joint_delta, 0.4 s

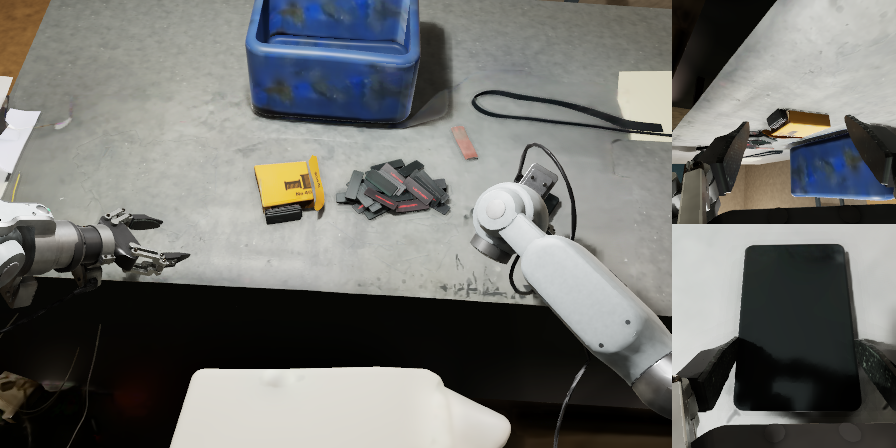R joints -1 51 -39 67 114 -14 66, 709 -382 9, 48 -38 -79, -63 -78 0, 89. L joints -48 -40 114 -82 90 -3 -25, 623 220 86, 47 -58 -66, 77 63 0, 74. Camera 145 1 850, 55 -5 -83, -3 -100 4

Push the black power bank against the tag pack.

R507496502509506495511487 L500500500500500500500501
